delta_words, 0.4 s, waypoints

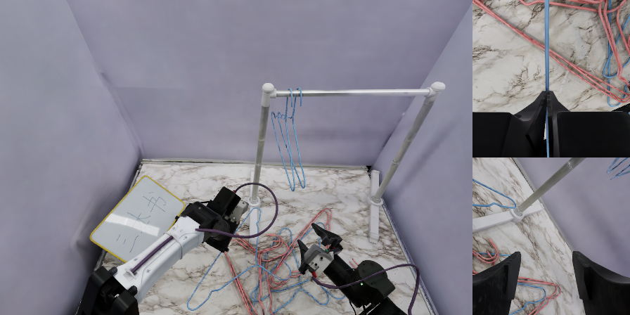R 210 653 324, -58 4 81, 55 -72 43, 63. L -33 753 334, 25 93 27, 86 -8 -51, 3. Camera 896, 1 72 69, 100 -1 0

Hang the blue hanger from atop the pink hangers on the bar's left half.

R left 3 down 25 near 14 tipaway 11 ccw 11 tipright 15 open 1 L left 1 up 16 away 4 tipaway 2 cw 24 tipright 6 close 3
